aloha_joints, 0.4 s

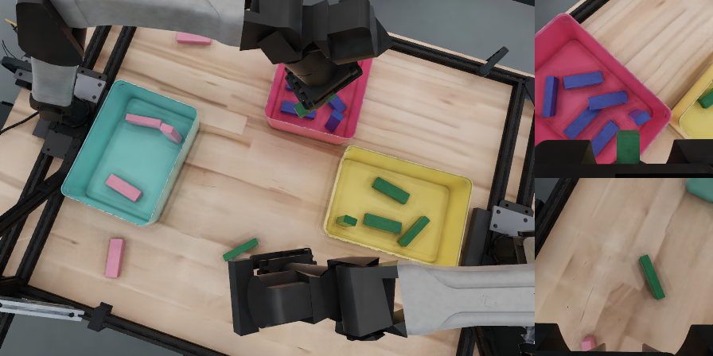R joints 23 113 90 -41 1 -1, -168 -56 95, -15 41 -90, 91 40 3, 39. L joints 15 122 114 -56 -8 -30, 132 -3 137, 25 -37 -89, -69 -72 11, 21. Camera -119 1 710, 16 5 -99, 31 -95 0
[0.269, 2.136, 1.986, -0.977, -0.136, -0.524, 0.28, 0.408, 1.966, 1.569, -0.723, 0.020, -0.025, 0.53]

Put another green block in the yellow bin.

[0.158, 2.369, 2.356, -1.030, -0.087, -0.342, 0.14, 0.511, 1.939, 1.434, -0.729, -0.013, -0.056, 0.53]
